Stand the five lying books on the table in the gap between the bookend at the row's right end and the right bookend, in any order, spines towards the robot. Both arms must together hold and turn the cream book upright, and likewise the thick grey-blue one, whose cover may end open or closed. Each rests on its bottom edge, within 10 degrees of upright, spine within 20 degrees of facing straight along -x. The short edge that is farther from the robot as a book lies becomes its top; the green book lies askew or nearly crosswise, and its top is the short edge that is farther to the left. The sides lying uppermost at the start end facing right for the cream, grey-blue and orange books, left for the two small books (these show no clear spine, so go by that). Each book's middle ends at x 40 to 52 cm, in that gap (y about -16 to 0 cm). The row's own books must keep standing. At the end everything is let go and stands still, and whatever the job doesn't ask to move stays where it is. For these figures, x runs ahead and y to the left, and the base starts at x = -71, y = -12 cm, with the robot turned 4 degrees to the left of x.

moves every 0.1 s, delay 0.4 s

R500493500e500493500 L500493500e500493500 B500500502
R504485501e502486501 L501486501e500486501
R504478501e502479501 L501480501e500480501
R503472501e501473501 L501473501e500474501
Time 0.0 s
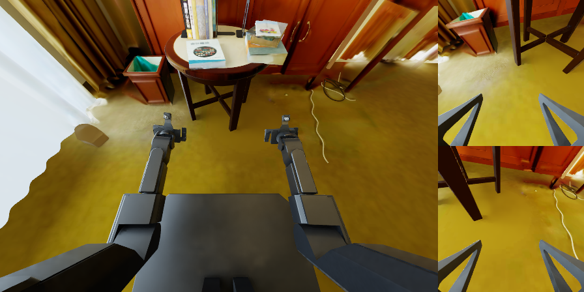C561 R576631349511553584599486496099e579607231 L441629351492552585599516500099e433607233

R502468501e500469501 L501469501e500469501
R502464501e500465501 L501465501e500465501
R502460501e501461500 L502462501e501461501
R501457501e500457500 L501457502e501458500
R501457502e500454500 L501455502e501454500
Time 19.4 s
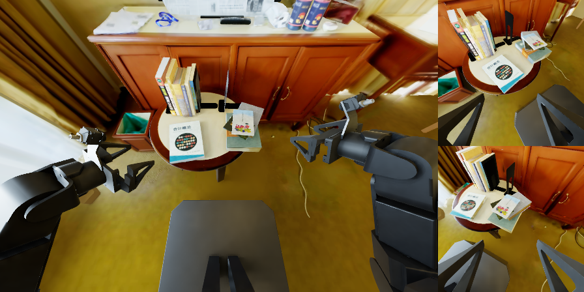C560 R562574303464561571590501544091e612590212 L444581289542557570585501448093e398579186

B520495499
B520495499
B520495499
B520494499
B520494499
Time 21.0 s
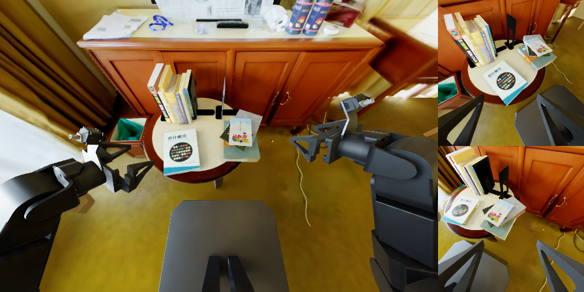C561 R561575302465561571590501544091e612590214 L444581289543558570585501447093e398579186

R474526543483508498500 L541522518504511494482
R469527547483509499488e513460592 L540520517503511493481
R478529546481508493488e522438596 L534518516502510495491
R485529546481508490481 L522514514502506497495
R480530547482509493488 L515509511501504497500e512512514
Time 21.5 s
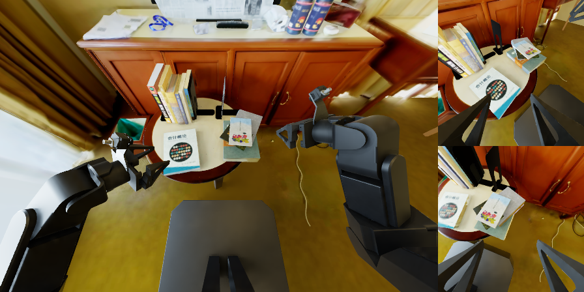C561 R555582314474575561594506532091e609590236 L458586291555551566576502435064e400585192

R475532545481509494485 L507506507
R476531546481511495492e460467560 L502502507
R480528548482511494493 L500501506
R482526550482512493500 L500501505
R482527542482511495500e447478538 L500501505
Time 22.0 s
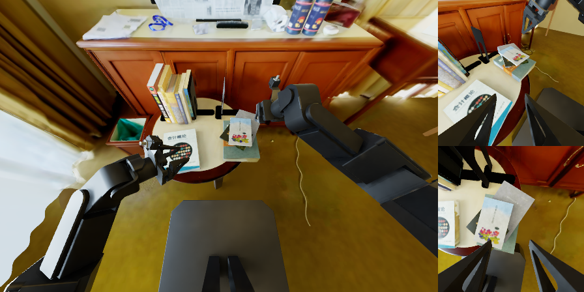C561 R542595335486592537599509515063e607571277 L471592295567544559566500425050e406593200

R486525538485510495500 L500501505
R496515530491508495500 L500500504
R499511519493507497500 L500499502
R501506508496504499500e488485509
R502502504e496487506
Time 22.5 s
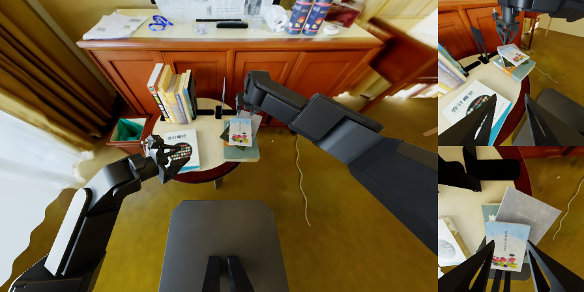C561 R529609355496600507600504497054e585560299 L471593296567544559566500425050e407593200

R505496505501500497500
R503497504
R503498503
R501498501
R500498501
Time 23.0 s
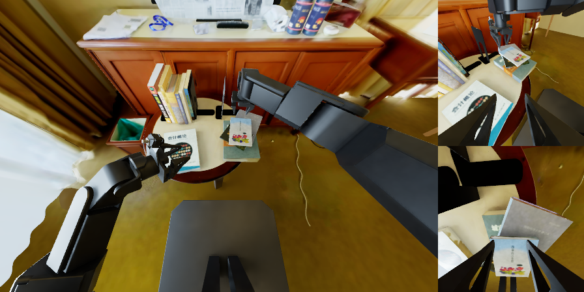C561 R526613360498600498600502491054e575555305 L471593296567544559566500425050e407594201

R500498501
hold
hold
hold
R500502500
R500505501
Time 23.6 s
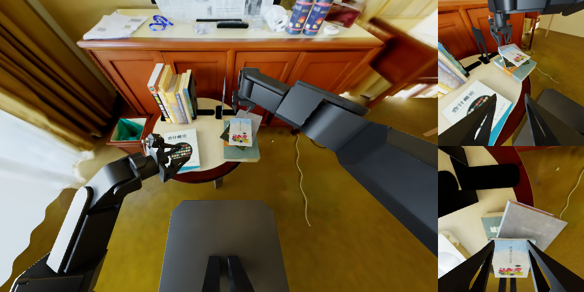C561 R527613362500600500600500491054e575554305 L471593296567544559566500425050e407594201

R501511501
R501517499e496495502
R498518498e495494503
R504517499500499496500
R502508502
R497505499
R495504498
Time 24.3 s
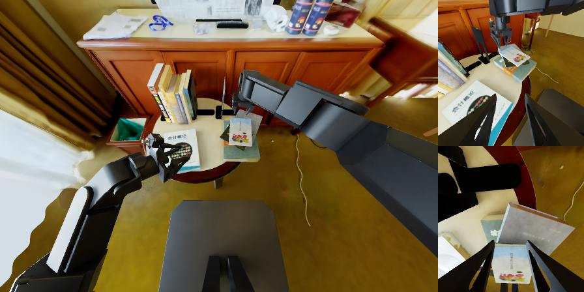C561 R527617362498600499599502490054e575554306 L471593296567544559566500425050e407594201

R496503498e498495502
R497502498e499495502
hold
R500498501
R500498501
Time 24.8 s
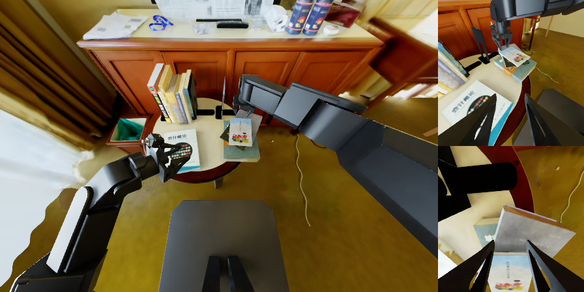C561 R529620363499600500599500489054e574553306 L471593296567544559566500425050e407594201

hold
hold
hold
hold
R499499498
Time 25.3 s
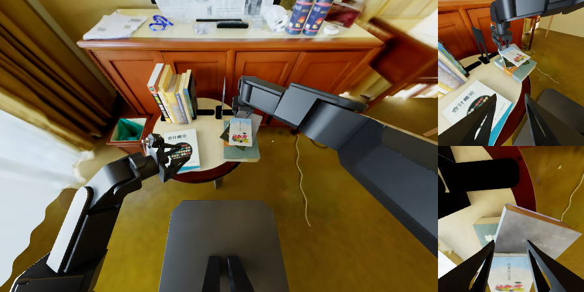C561 R528621362500600499599500490054e573553306 L471593296567544559566500425050e407594201

R499499497
R498499493
R498499489
R497500484e510495499
R501502483e512494499
R502502483
R499500486
R499501488
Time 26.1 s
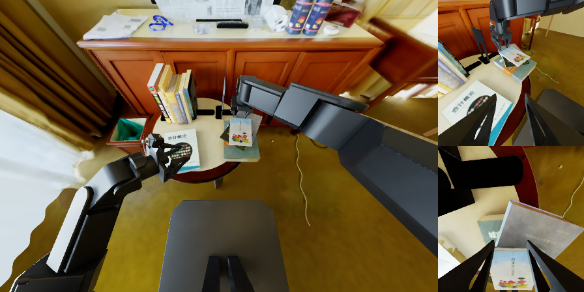C561 R526620360499600500599501489054e574553306 L471593296567544559566500425050e407594201

R500502491
R501503493e504495501
R502503494e503495501
R503499497
R503494501
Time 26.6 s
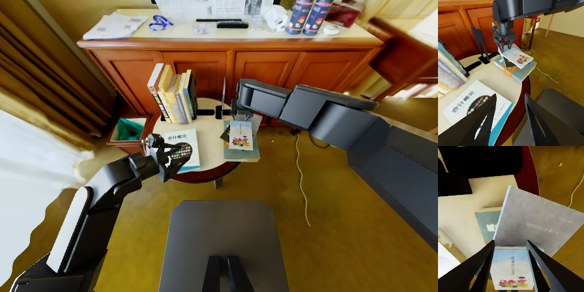C561 R526619355500600501599500490054e577551306 L471593296567544559566500425050e407594201

R504487501502498499500
R505480501504496498500
R508477494509488495500e518477502
R509478488513482493500e523476500
R509485474515476491500
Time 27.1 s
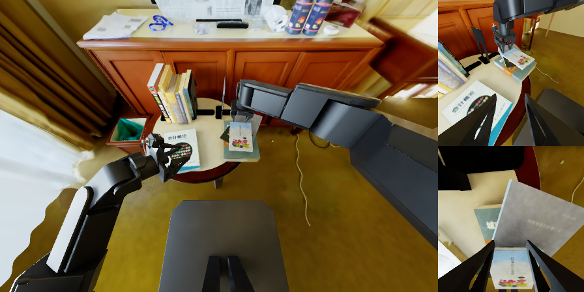C561 R526619354499600499600501490054e578549306 L471593296567544559566500425050e407594201

R508492469518472490500
R506497460517470490500
R507497460518470489500
R508496461517471489495
R508498461517471489495
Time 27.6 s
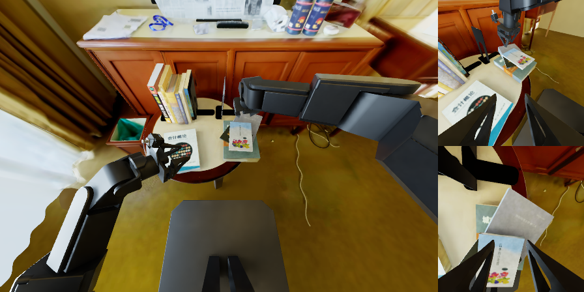C561 R530610351509597523598488514054e586541306 L471593296567544559566500425050e407594201

R509501461517471489492
R511504460515472488494
R512505461515473488491e517508489
R512504463516473488494e523514484
R519512461514477489493
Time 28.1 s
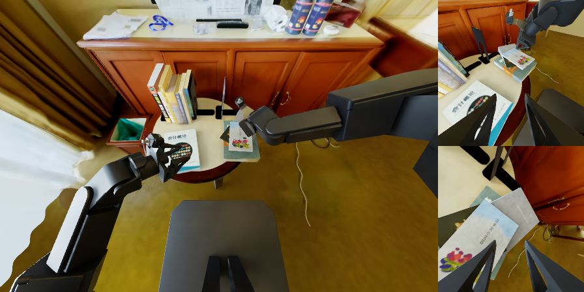C561 R534607337505579561576457549048e595537303 L471593296567544559566500425050e407594201

R517515459514476487500
R517514462515477488500e541521462
R519513466516477488500e542517459
R522515470516479487500
R519512474518478488500
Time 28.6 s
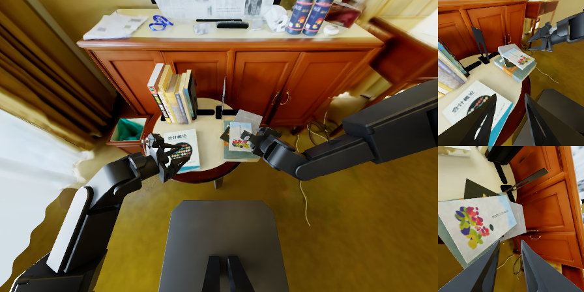C561 R537605322479551583536425555034e604539297 L471593296567544559566500425050e407594201

R516513475516479489500e526503469
R520518476513484489500e524504469
R516511486509490492500
R511508494506494494500
R505503497503497497500e508501487
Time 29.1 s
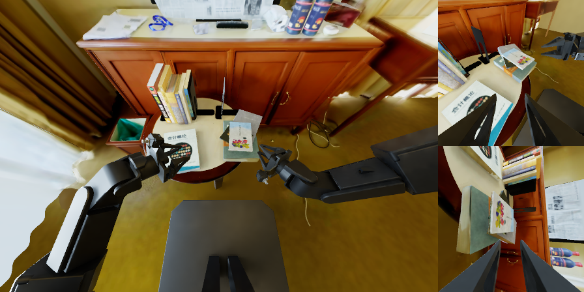C561 R540607305446528580499406533033e620545282 L471593296567544559566500425050e407594201

R506504500e507502488
R507502500
R503502499
R503503497
R503503497
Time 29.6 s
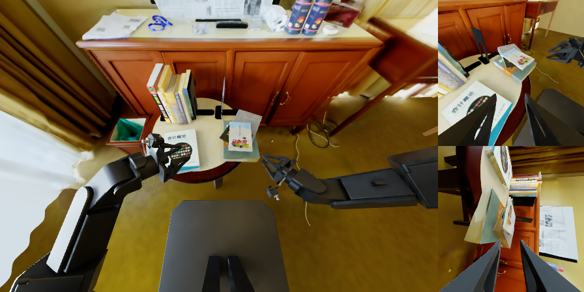C561 R543610299436524573486403519033e626546274 L471593296567544559566500425050e407594201

R503503498
R502501499
hold
hold
R499504502503500502500
R497507504505500504500
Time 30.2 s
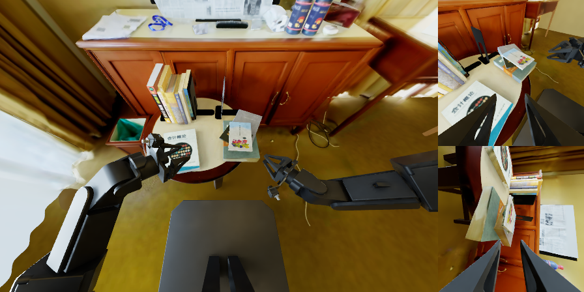C561 R544611299437524574485403519033e627547273 L471593296567544559566500425050e407594201

R491515509509499506509e491531493
R483517515512499509509e484542494
R482519521511501508511
R481518524510500506506
R479507526508499503500
R479503526504499500500
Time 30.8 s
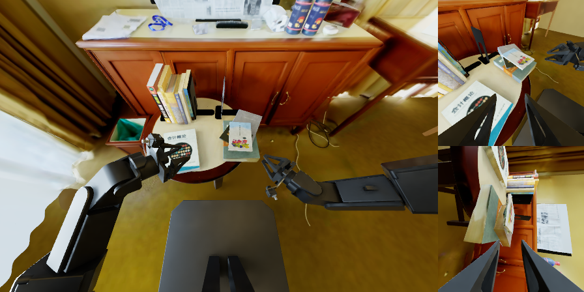C561 R543614301436514576493401512039e625553271 L471593296567544559566500425050e407594201

R483498520e490505507
R485494519e492503506
R490493515502501502485
R491496507501500501485
R493497504501500501493
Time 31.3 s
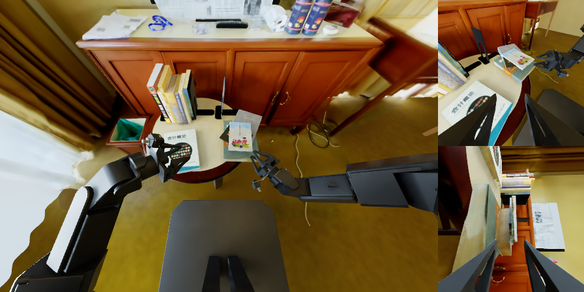C561 R535621309435502576500400503047e616565274 L471593296567544559566500425050e407594201

R495497503
R495497503
R494496502
R494496502
R495496501
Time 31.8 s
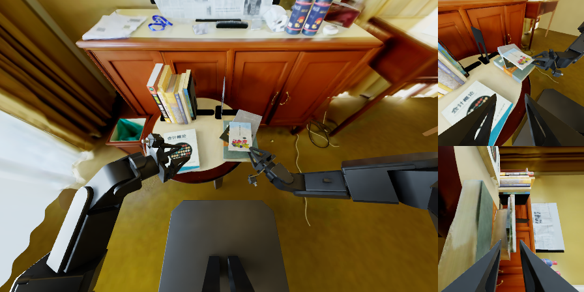C561 R533620314436501577500400502031e614566275 L471593296567544559566500425050e407594201

R498497501
R499497501
R499498501
R499498502
R500498501
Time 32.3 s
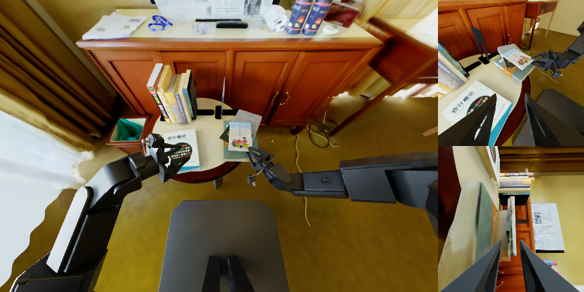C561 R532620314436501577501400502032e614567275 L471593296567544559566500425050e407594201

R500498501
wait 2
R501499500500500500468 L500499500498499497500
R501499500500500500468 L501499501497498493500
R501500500500500499482 L501499501493496485500
R501501500500500499493 L501500501489495478500
R501498499499500499493 L498503501487493473500
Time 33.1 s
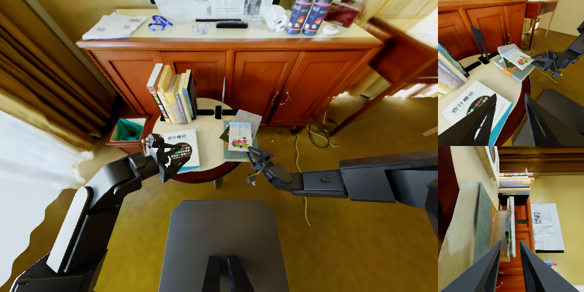C561 R531620314436500577501400501025e613567275 L471593296568544559566499425050e408594201

R501495499499500500493 L497506500484492470500
R497486498498499504493 L498509499482492469500
R496479497496499508493 L498507500483492468500
R492470495493498516493 L498507500483492468500
R489466494490498523493 L499508499483493469500
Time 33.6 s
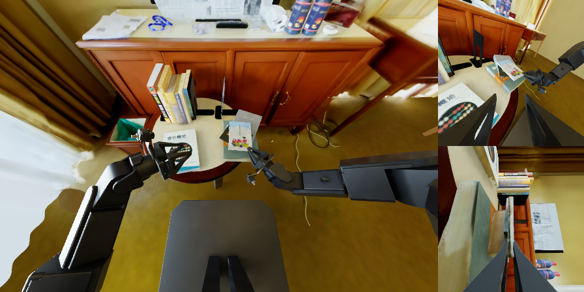C561 R531619315436500577501400501008e614566276 L473589297577525558563465431050e411595199

R484467491487497528493 L500506499483493469505
R481467490485496532493 L501506499483493469505
R478468488485496534493e491511499 L503505497484493468500
R474468487485495534493e489515498 L504505497484494467500
R477472486484496535493 L504505497485495471500
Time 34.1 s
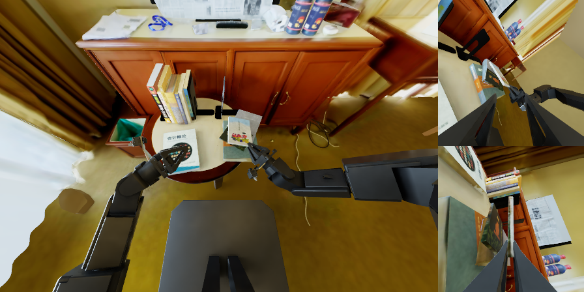C561 R530610315436494577524404513008e614565276 L472588299576495565534418454051e422598192

R479473487484496535493 L504505497487495475500
R478473488485497535493 L503503496491496483500
R479474488485497535493 L503503495494498489500
R480476489484497535493 L502501495497499494500
R482476491484498535493 L502501496
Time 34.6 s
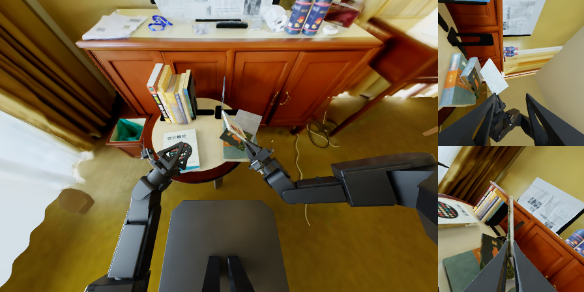C561 R523598313440481578569438538008e610570275 L472588300559474577486403478054e436601187

R483475492485498535493e489529470 L502501496
R482477491485498535493e486530468 L502501495
R485482492485499535493 L502501495e495496496
R484485493485498535493 L501501495e495496496
R485487494485498534493 L502500496
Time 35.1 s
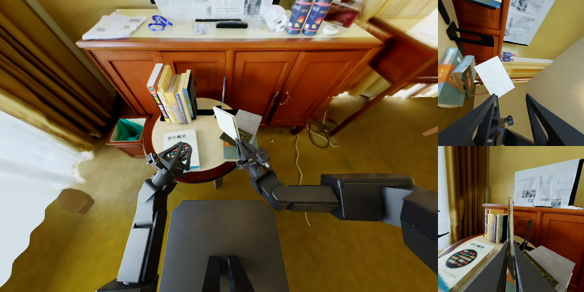C561 R514590310451472583586498550008e606582266 L473588301552471580473405484054e441601185

R486489493485499534493 L499499499
R487491493486499530493e477522470
R488492494488499526493e478519472
R493494496491500519493
R496494497495500512493
